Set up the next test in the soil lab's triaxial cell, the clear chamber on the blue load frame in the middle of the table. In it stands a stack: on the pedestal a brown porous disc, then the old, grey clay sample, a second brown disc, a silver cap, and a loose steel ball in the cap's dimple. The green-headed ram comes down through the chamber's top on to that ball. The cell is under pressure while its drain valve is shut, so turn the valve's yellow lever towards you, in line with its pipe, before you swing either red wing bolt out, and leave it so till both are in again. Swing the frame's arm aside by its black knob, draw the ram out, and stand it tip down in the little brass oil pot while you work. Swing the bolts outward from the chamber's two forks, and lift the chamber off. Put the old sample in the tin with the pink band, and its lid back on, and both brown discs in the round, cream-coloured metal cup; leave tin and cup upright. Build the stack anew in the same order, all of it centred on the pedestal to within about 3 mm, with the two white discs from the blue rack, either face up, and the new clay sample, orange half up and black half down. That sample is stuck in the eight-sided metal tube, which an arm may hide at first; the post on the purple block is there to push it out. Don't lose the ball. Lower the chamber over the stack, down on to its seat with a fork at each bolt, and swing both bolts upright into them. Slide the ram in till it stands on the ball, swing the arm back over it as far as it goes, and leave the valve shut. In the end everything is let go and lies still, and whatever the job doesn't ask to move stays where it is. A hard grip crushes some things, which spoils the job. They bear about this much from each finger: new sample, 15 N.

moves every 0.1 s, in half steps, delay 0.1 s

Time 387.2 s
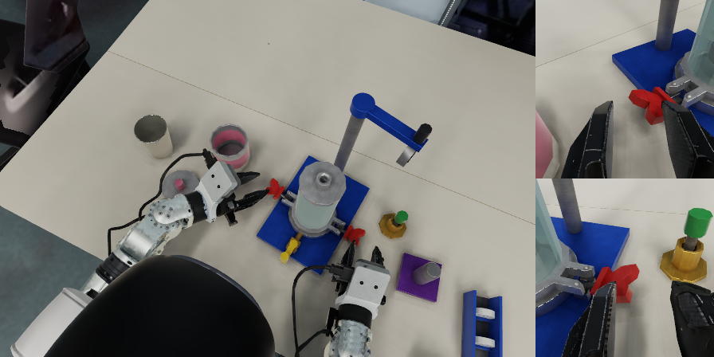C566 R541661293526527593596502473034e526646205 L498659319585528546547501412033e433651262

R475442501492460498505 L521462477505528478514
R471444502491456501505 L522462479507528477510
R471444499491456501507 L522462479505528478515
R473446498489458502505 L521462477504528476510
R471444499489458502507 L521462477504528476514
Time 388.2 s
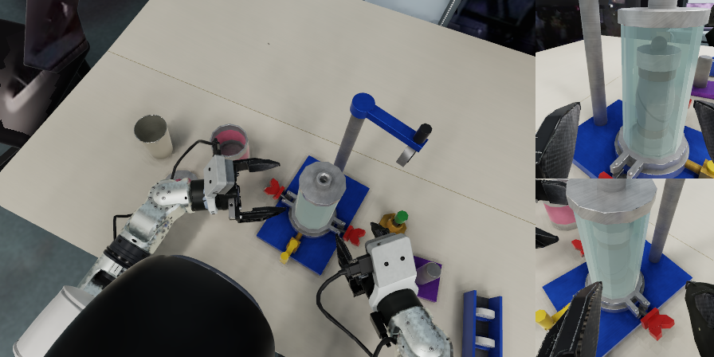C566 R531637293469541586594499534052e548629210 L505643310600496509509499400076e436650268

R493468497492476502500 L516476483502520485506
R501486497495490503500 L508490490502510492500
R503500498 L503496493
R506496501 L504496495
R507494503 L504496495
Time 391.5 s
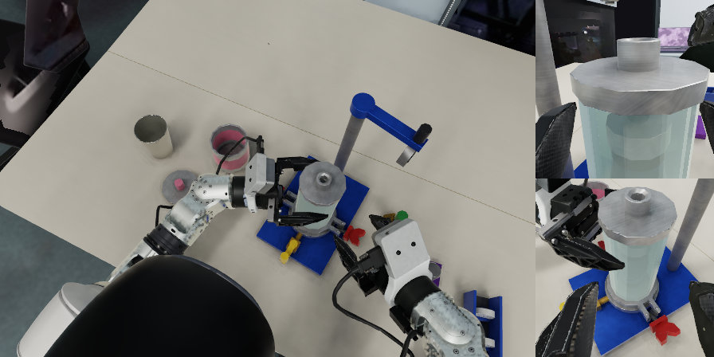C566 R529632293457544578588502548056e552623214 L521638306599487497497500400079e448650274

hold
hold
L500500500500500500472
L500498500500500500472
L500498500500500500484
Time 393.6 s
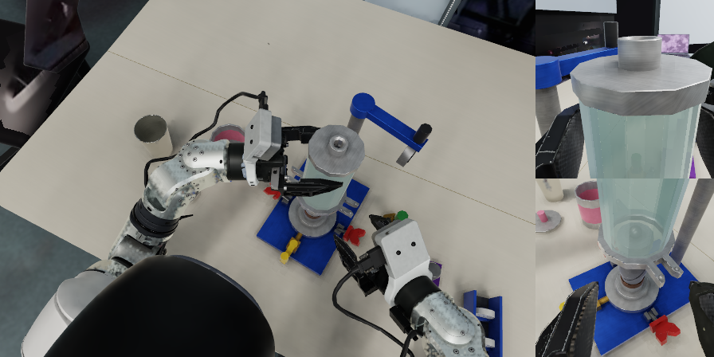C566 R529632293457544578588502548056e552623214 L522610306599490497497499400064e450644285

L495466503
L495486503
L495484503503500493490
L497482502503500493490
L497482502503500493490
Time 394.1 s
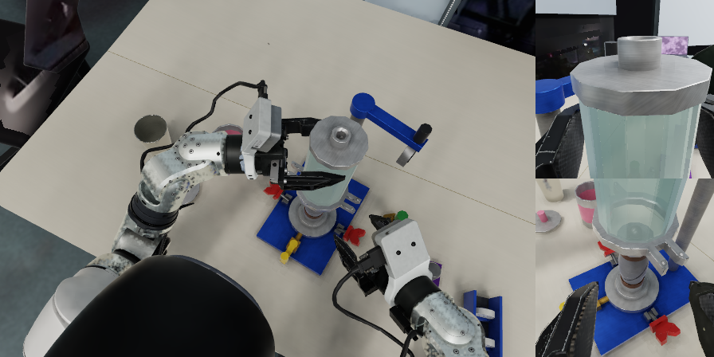C566 R529632293457544578588502548056e552623214 L522606306599490497497499400064e452642288

L497486502
L498490501
L499494503
L500498500
hold
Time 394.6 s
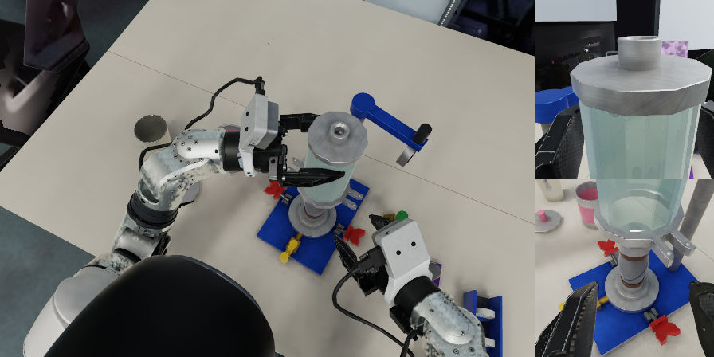C566 R529632293457544578588502548056e552623214 L521604307599487497497500400064e452641288

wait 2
R496502505 L473486502500490500490
R495504510 L448472506500482500490
R494506513 L430462508501476502490
R496508512 L426474517499476503490
R497510514 L421490525497476502490
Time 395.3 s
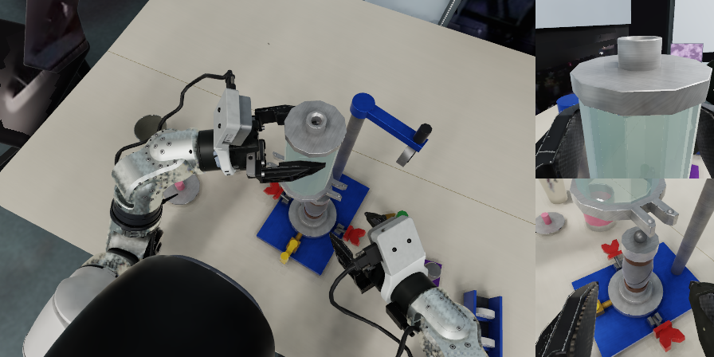C566 R528632294455544578587502549056e552624215 L513599307599487506507501400064e449641289

R495510515 L419498533497474502490
R497508511 L446502524498482501490
R499508510 L447502525498482501490
R497506511 L440506528498482501490
R495506515 L423506535497476502490
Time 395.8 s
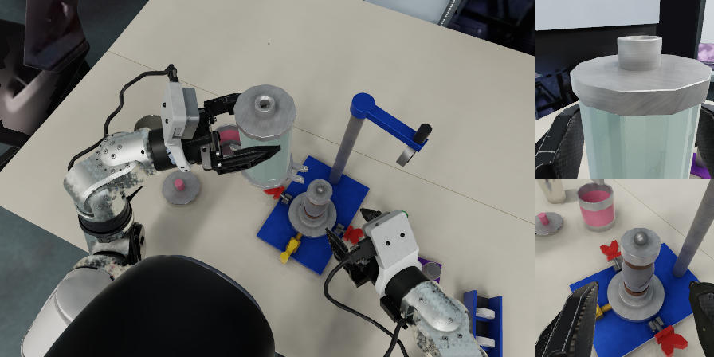C566 R527634296455544578587503549056e552625217 L499597312597487521522501402064e442641288

R497506511 L446504526498484501490
R499506510 L446502526498484501490
R497506511 L436504530498482501490
R494506513 L421506539497474502490
R496506509 L442504528498482501490
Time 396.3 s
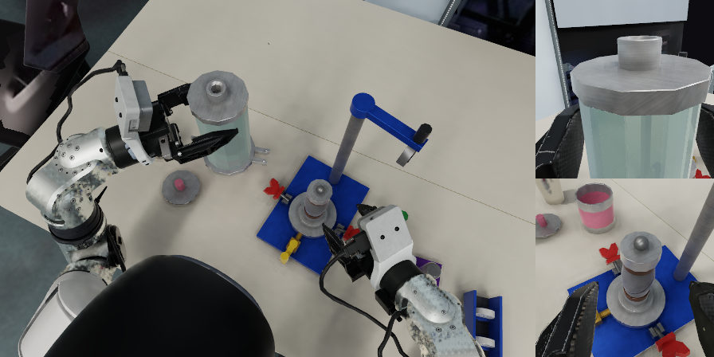C566 R526635298455544578587503549056e551626219 L486598318593488535536501407064e435641285

R497506511 L442502528498482501490e462494481
R496506512 L434504531498480501490
R495506515 L419504540496474500490
R497506511 L444500527499482498490
R497504511 L441500529498482501490
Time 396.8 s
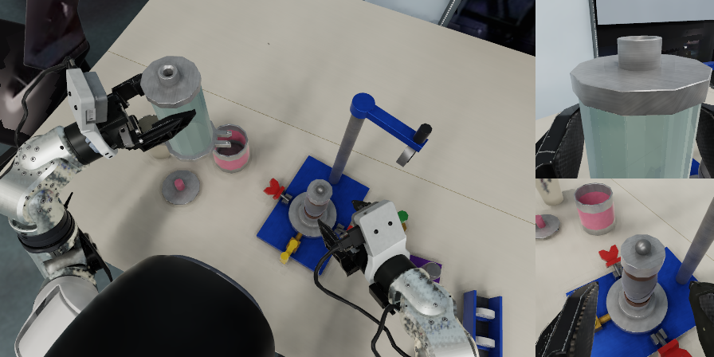C566 R524636300455544578587503549056e551627221 L472598324587488548549500413064e427640281

R496504512 L431504533498478501490
R494504513 L415506541497474502490
R496504509 L437504531498480501490
R496504509 L438502529499480503490
R497504511 L432504530498478504490
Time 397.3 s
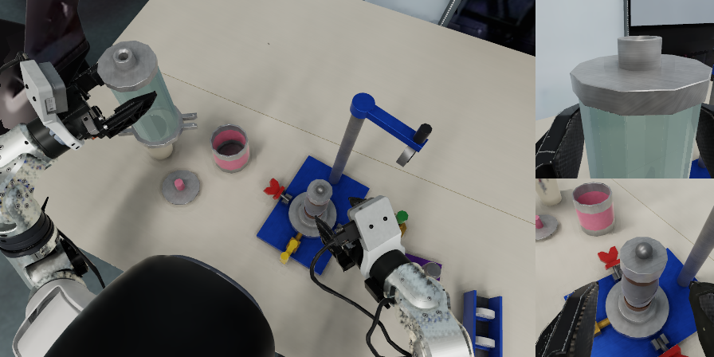C566 R524637301456545578587503548056e550627223 L460598329580487559559500419064e423639278

R495502515 L414506539498472504490
R497500511 L436504530498480504490
R496500509 L437504527499480503490
R496502509 L432504530498480504490
R494502513 L416504535498474504490
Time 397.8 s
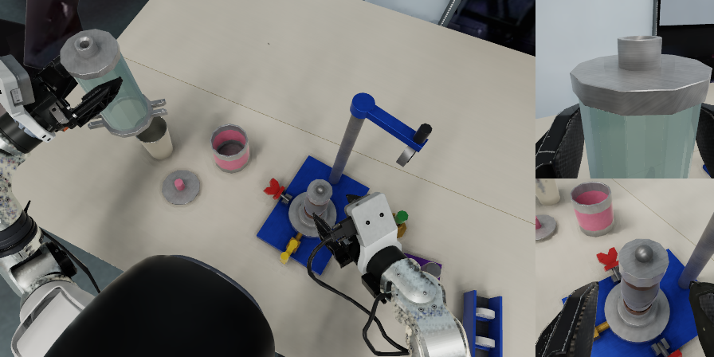C566 R523638303456545578587503548056e550628224 L447598335571487569569500428064e420637276

R495500510 L437502527498480504490
R496500509 L437502524498480504490
R496502509 L431502528498478504490
R494502513 L414502536498474504490
R495500510 L437502524498480504490
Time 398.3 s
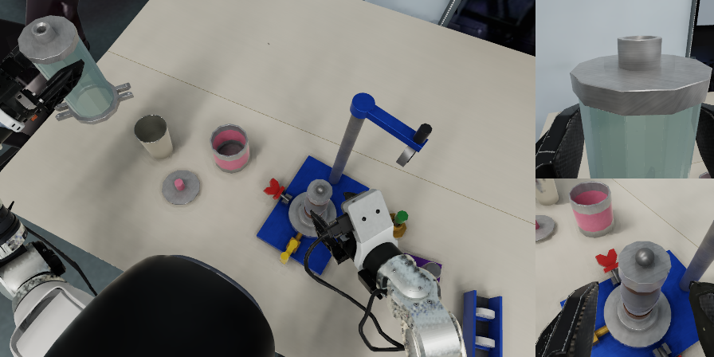C566 R522639304456545578588503548056e549628226 L432598341560487579580499439064e417635276

R495500510 L439502523499482506490
R495500510 L432504527499480506490
R496500512 L417502532499474506490
R494500513 L427528533496470505490
R494502513 L440548532499468506490
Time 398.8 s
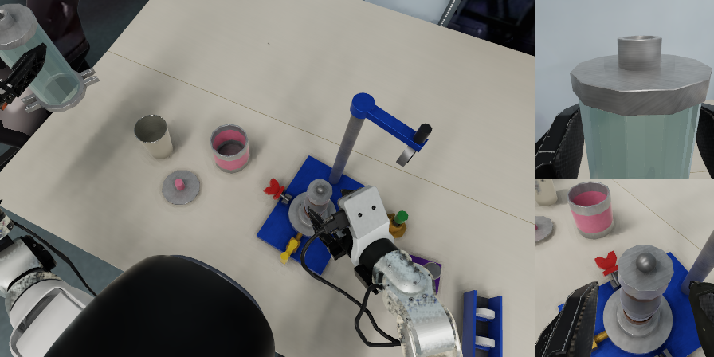C566 R521640306456545578588503548056e549629227 L418599347547487587588498453064e416632276

R494500513 L464546525499474506490
R496500512 L480552521498476508490
R495500510 L493562519498478508490
R495500510 L499570517499476510490
R495498510 L500546512499484510490
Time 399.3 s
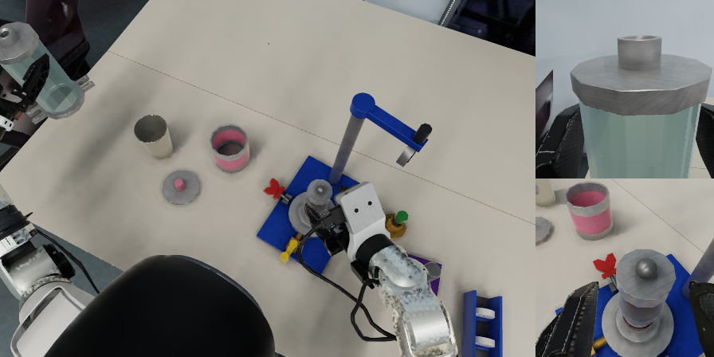C566 R521641307456545577588503548056e548629229 L412614353529488595595495470064e420638275

R495498510 L500544512502484511490
R495500510 L498548515502482511490
R493500511 L497576518498478508490
R495498510 L496548512499484510490
R495498510 L497538511502484511490
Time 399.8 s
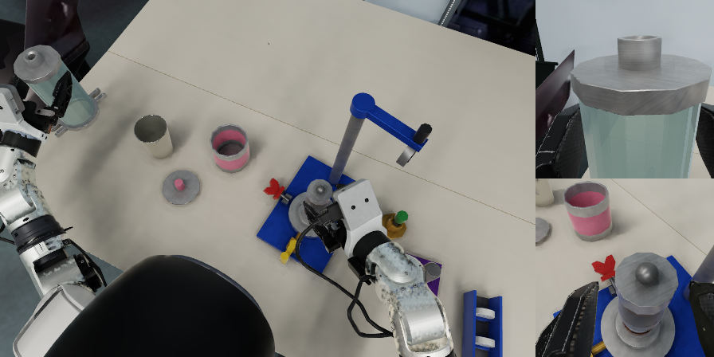C566 R520642309456545578588503548056e548630230 L412628356515489598599496484064e427645274

R494498509 L497538511501484509490
R494498509 L500548512500486507490
R494496509 L499540510499488510490
R495496508 L498526508501490509490
R495496508 L500512504499494510490
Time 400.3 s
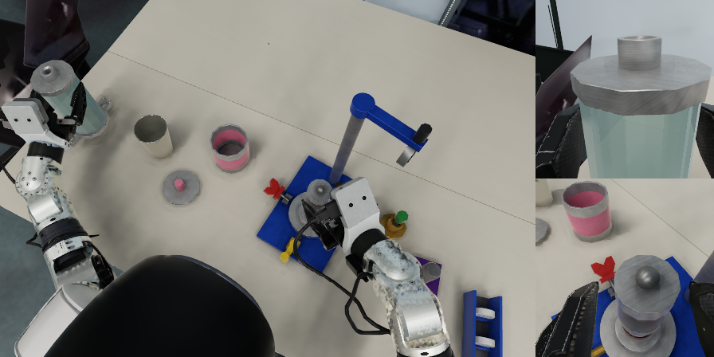C566 R520643309456545578588503548056e547630231 L412638358504489599600496496064e432647274

R495496508 L500508504501498509490
R494496509 L502508503501502509490
R494496509 L502510503501502509490
R495496508 L499506503501502509490
R495496508 L499502503501502509490
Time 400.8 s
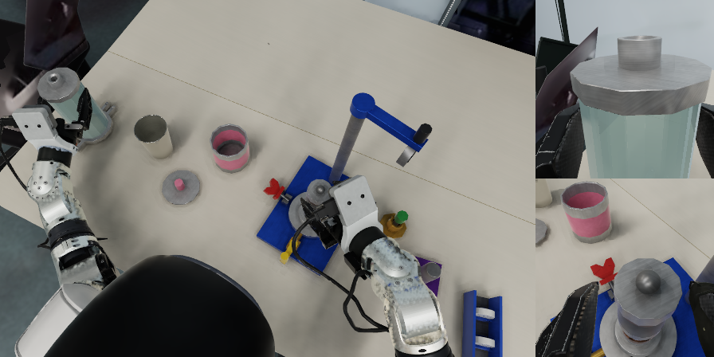C566 R519643310456545578588503548056e547630231 L411643359501489599600496499064e433647275

R494496509 L499508503500502507490
R494496509 L499508503498502508490
R494496506 L499508503497502507490
R496494505 L500508500494502506490
R496494505 L500506500494502506490
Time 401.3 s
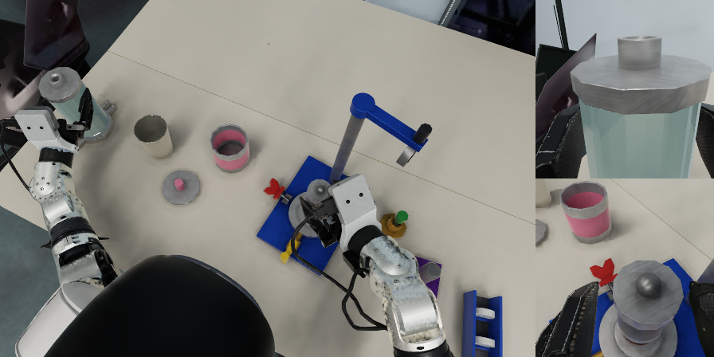C566 R519643311456545578588503548056e547630232 L412643359501486599600498498064e433646276

R496494505 L500506500494502506490
R498496504 L500506500494502506490
R498498501 L500504500496502505490
L498504501
L497504499
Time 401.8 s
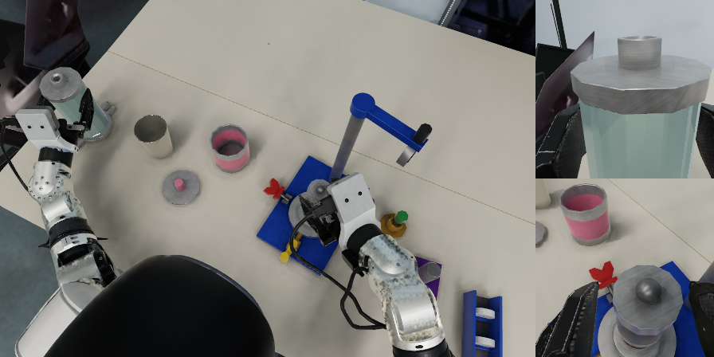C566 R519643311456545578588502548056e547630232 L412643359503488599600500497064e433646276

L497504499
hold
L497504499
hold
hold
hold
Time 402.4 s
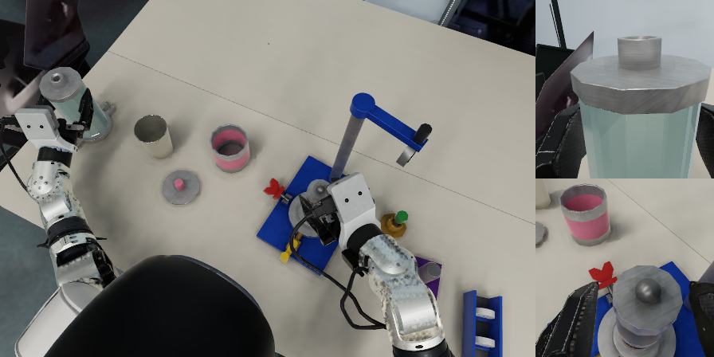C566 R519643311456545578588502548056e547630232 L412643359503488599600500497064e432646276

hold
R498500501501500502494 L500502500499498498521
R498498501501500502494 L500502500499498498521
R500500500500500500487 L503500501500500500514
R502502499500500500487 L504496500
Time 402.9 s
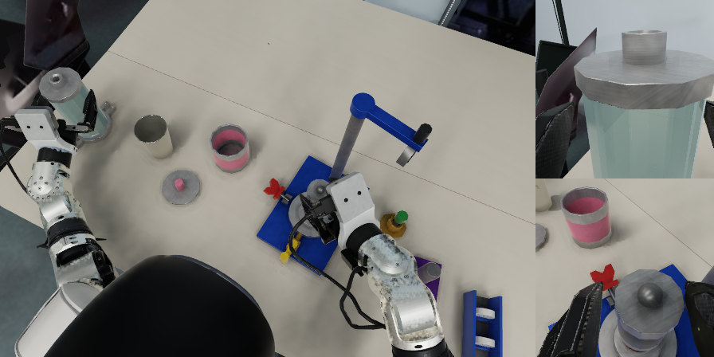C566 R518642312456544578588502548048e546630232 L411644359502489599600500498082e432646275

R502502499500500500487 L504498500
R502502499500500500488 L503498501
R502502499498500501490
R502502499498500501494
R502482499500500500494 L501500476
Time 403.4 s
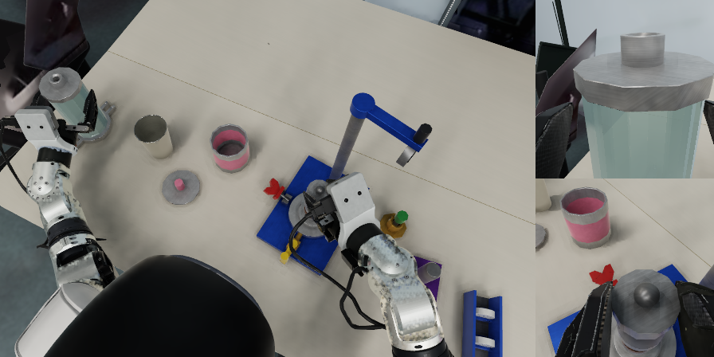C566 R518642312456544578588502548038e547630232 L411644359502489599600501498083e432647274

R502462499500500500494 L500502451
R491456482500500500504 L497494434
R482460467 L494482433
R477472455 L494484433
R478478453 L495492430
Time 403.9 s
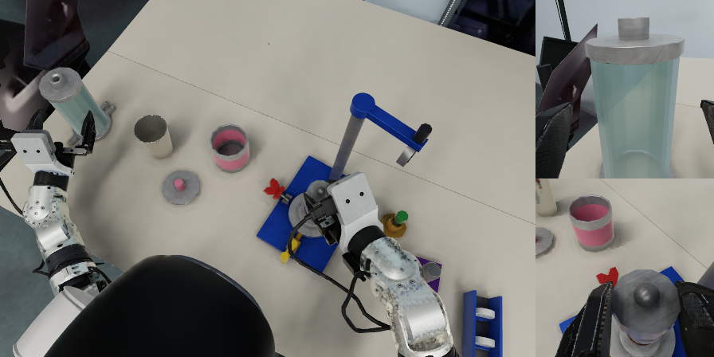C566 R518637308457545578588501548038e547629232 L411646347502490600600501498083e434651264

R482488455 L523486441500514496500
R487498456 L551484453493530493500
R493500474 L545486475494526494500
R497508476 L553492475491528494494
R499520472 L560496468490532492494
